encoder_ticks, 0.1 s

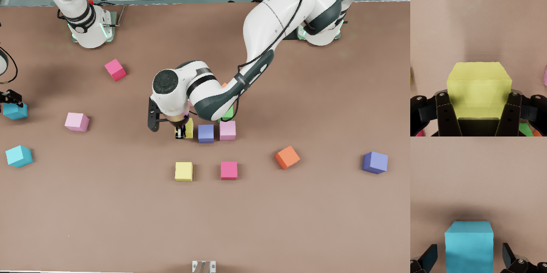R joints -48 13 12 -143 -5 156 -45, 391 -795 52, 1 0 -100, 25 -97 0, 88. L joints -39 62 -23 -55 23 111 29, 492 -75 79, -2 2 -100, -100 -2 2, 56. Camera 855 42 1027, -33 -3 -94, -1 100 -3
1501,2193,2189,423,1987,3818,1535,88,1600,2749,1783,1425,2307,3310,2380,56

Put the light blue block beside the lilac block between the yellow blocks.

1510,2245,2174,446,1959,3841,1560,48,1590,2809,1792,1459,2314,3353,2383,15
